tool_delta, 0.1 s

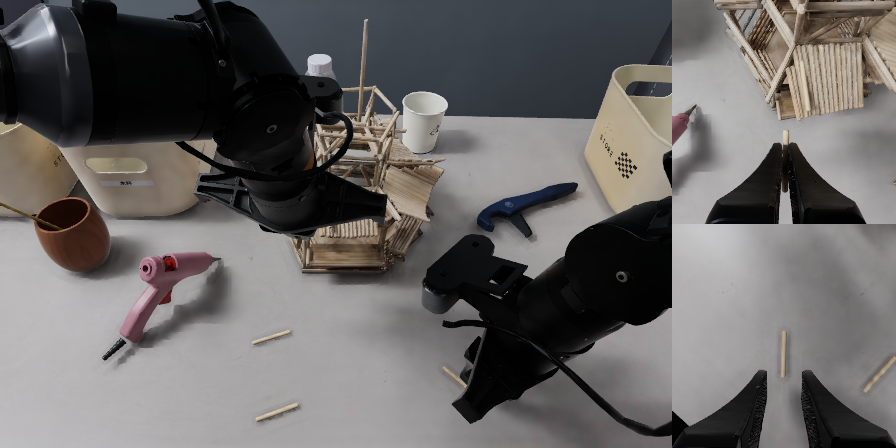R 148 410 211, -17 97 17, 71 0 70, 25. L -31 320 318, 7 91 42, 99 0 -17, 3. Camera 463, 1 71 71, 100 -1 0

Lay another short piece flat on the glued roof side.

R500500500500500500501 L527518507505506489497
